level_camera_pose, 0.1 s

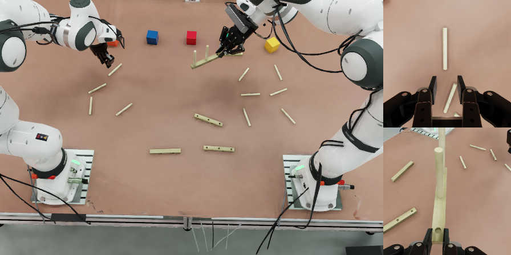R 131 927 740, -62 71 -33, -47 0 88, 17. L -375 1073 792, -1 100 0, 78 1 -63, 33. Camera 1169, 1 91 40, 100 -2 0
R533732435438571467453500588017 L406768448499600500578501437033

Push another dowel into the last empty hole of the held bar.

R533732435438571467453500588000 L408774451500600499578500437034
